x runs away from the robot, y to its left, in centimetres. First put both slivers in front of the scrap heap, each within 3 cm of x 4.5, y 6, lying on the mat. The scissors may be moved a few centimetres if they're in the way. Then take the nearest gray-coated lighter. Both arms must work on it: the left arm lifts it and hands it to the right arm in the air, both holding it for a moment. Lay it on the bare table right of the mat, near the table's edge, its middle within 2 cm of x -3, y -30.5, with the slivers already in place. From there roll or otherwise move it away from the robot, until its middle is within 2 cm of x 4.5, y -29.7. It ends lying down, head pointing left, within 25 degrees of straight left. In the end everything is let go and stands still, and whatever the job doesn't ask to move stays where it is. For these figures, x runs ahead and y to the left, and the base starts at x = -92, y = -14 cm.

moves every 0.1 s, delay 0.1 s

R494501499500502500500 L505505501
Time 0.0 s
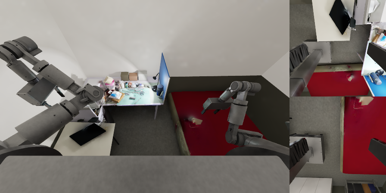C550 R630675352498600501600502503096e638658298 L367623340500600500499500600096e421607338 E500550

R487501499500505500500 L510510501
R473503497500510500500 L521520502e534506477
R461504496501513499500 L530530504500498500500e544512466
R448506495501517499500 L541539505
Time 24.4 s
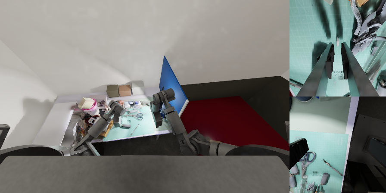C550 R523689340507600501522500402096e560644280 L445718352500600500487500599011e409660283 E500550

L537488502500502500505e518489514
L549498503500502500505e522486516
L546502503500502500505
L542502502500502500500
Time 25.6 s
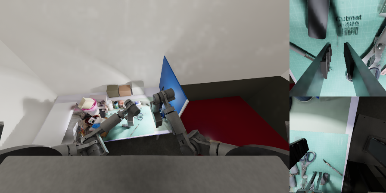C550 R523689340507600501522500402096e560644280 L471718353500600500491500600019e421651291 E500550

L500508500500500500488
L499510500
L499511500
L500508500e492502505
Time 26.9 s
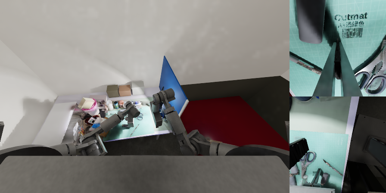C550 R523689340507600501522500402096e560644280 L471723353500600500491500600000e418652293 E500550

hold
L500496500
L500491500
L495485500
L490481499
L489488499e488505502
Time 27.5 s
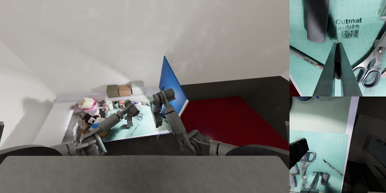C550 R523689340507600501522500402096e560644280 L468716353499600500491500600000e417653293 E500550

L490494499e488505503
L494498500
hold
hold
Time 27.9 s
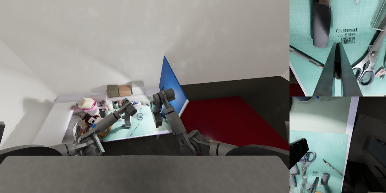C550 R523689340507600501522500402096e560644280 L466715353499600500491500600000e415653293 E500550

hold
L507501501500500500515
L513501502500500500515
L512504502500500500510
L510509502500500500505
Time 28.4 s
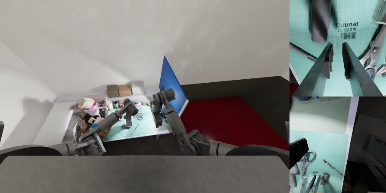C550 R523689340507600501522500402096e560644280 L469716353499600500491500600018e417652294 E500550

L505506501
hold
hold
hold
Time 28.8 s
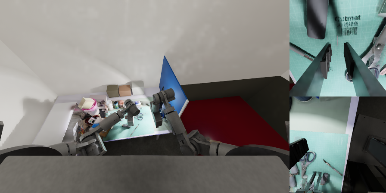C550 R523689340507600501522500402096e560644280 L471718353499600500491500600019e418651294 E500550

L500504500500500500488
L500508499500500500488
L500511499
L500512499
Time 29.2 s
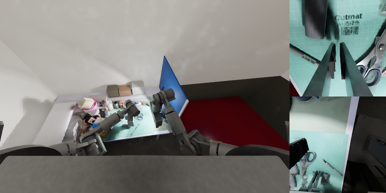C550 R523689340507600501522500402096e560644280 L471720353500600500491500600006e418652294 E500550

L499509499
L499506500
L499504500
L500502500
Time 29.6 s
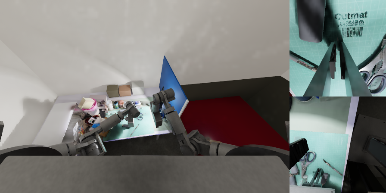C550 R523689340507600501522500402096e560644280 L471723353500600500491500600006e417652294 E500550

hold
hold
L500501500500500500494
L500501500500500500494
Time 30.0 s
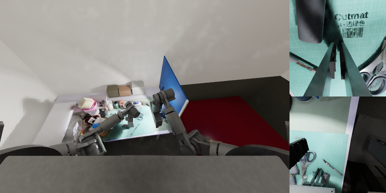C550 R523689340507600501522500402096e560644280 L471723353499600500491500600000e417652294 E500550

hold
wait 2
L500496500
L500491500
L495485500
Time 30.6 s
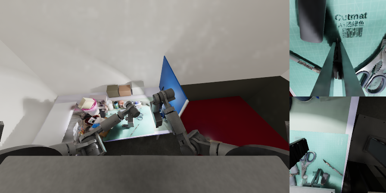C550 R523689340507600501522500402096e560644280 L471721353499600500491500600000e417652294 E500550

L489481499
L488488499
L490495499
L494499499
